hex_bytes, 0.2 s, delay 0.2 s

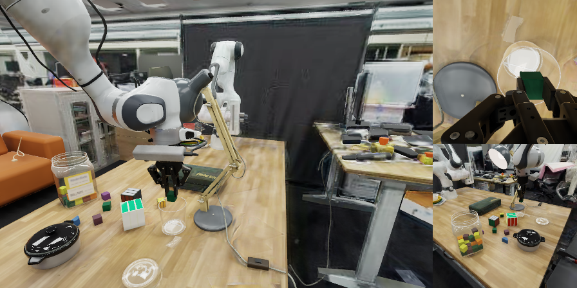R -136 350 591, 2 100 -1, -99 2 15, 25. Camera 493, 0 30 95, 100 -2 0

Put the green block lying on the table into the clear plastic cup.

7FF801806800800800FEE
